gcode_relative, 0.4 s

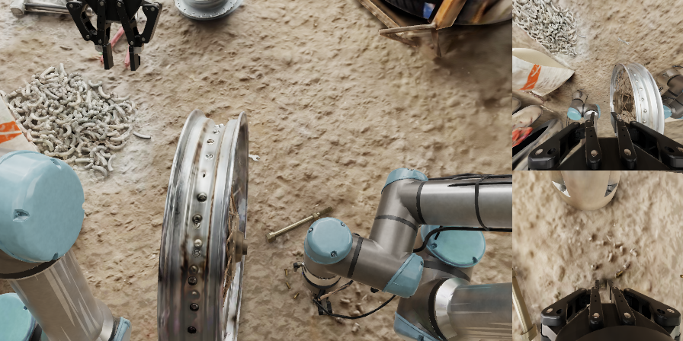R -17 -166 17, -10 -3 -99, -99 9 10, 20. L 311 122 481, -54 14 -83, -26 -97 1, 36. Camera -197 7 1051, 44 -9 -90, -19 -98 0

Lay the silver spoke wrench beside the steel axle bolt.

T1 G91 G1 X0.7 Y0.3 Z16.7 A0.0 B0.0 C0.0 S35.8
T2 G91 G1 X0.0 Y0.0 Z0.0 A0.0 B0.0 C0.0 S36.1
